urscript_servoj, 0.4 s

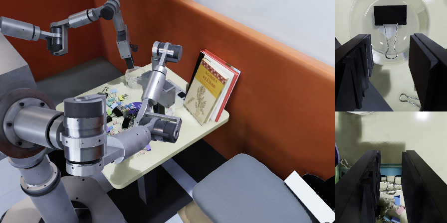R joints 158 -99 -87 -54 9 114 27, 434 -108 87, 0 0 -100, 6 -100 0, 17. L joints 27 89 -67 -67 -36 105 -17, 517 210 120, 12 -8 -99, -56 -83 0, 30. Camera -107 -822 939, 46 56 -69, 77 -64 -1
servoj([2.7510, -1.7353, -1.5136, -0.9466, 0.1604, 1.9909, 0.4784]) # right
rq_move(193) # right
servoj([0.4715, 1.5564, -1.1708, -1.1739, -0.6218, 1.8313, -0.3020]) # left
rq_move(147) # left

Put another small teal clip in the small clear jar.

servoj([2.7529, -1.7358, -1.5085, -0.9331, 0.1551, 1.9355, 0.4059]) # right
rq_move(218) # right
rq_move(151) # left
